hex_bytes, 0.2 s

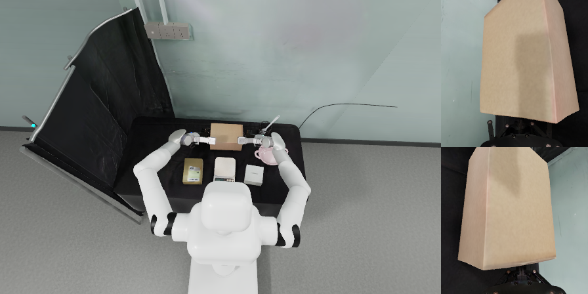R 165 1278 800, -53 62 58, 3 -67 74, 0. L -62 1282 808, 57 62 53, -4 67 -74, 0. Camera 1377, 1 87 49, 100 -1 0

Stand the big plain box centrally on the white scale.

8878CE736800800800FFF88272E738800800800FFF
